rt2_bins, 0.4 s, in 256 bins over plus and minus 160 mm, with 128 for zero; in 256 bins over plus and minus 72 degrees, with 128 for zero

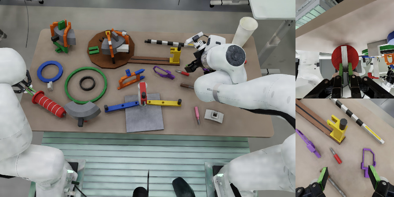R 485 -217 133, 52 19 -83, 60 -78 20, 82. L 336 531 64, -43 -71 -57, 86 -52 0, 13. Camera -150 0 1036, 44 0 -90, 2 -100 1

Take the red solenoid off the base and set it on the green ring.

0 128 128 128 128 128 128 1 128 128 128 128 128 128 135
